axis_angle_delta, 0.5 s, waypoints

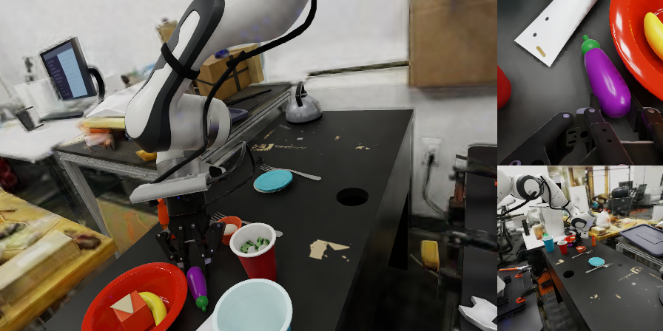R 614 276 19, -28 50 -82, 88 47 -1, 31. Camera 231 542 445, 53 -71 -46, -84 -49 -22

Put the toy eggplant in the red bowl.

position: 0.9 -6.4 10.0; rotation: -0.38 -0.34 0.86 18.0; gripper: 0.0
